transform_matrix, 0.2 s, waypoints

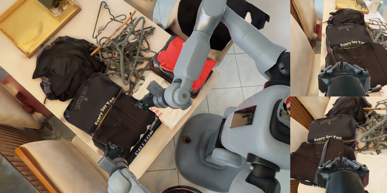R 495 32 210, 54 11 -83, -15 -96 -23, 9. L 548 244 209, 47 -39 -79, -40 -89 21, 10. Camera 371 269 1335, 8 -25 -97, -94 -34 1
right matrix: 0.826 -0.154 0.543 0.495 -0.251 -0.962 0.108 0.032 0.505 -0.226 -0.833 0.210; gripper: 0.009
left matrix: 0.786 -0.403 0.468 0.548 -0.223 -0.892 -0.394 0.244 0.576 0.205 -0.791 0.209; gripper: 0.010

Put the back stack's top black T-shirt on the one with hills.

right matrix: 0.832 -0.145 0.535 0.486 -0.239 -0.965 0.110 0.033 0.500 -0.220 -0.838 0.184; gripper: 0.000
left matrix: 0.790 -0.400 0.465 0.545 -0.221 -0.893 -0.392 0.245 0.572 0.207 -0.793 0.187; gripper: 0.000
